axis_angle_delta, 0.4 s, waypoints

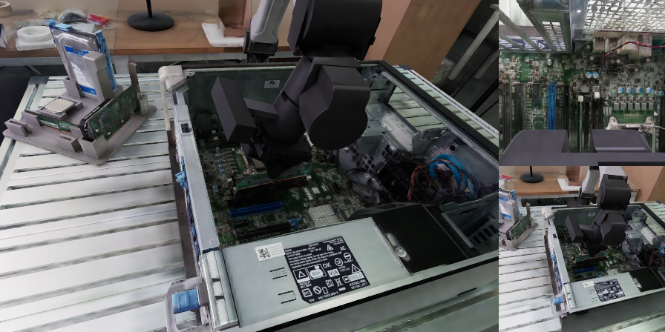R 403 137 70, 12 -30 -95, -83 -55 7, 0. Camera 723 143 398, -69 -11 -71, -27 96 11

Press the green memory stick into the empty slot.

position: -0.1 0.1 -0.3; rotation: 0.18 -0.51 0.84 0.1; gripper: 0.0
